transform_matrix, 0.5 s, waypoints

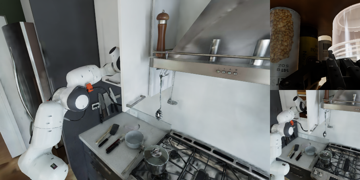R 818 163 626, 80 -10 -59, 12 99 0, 7. Camera 23 -592 889, 64 68 -36, 73 -68 0
matrix: -0.583 0.116 0.804 0.818 0.066 0.993 -0.096 0.163 -0.810 -0.003 -0.587 0.626; gripper: 0.007

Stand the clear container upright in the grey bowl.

matrix: -0.576 0.146 0.805 0.608 0.084 0.989 -0.119 0.134 -0.813 -0.001 -0.582 0.633; gripper: 0.000
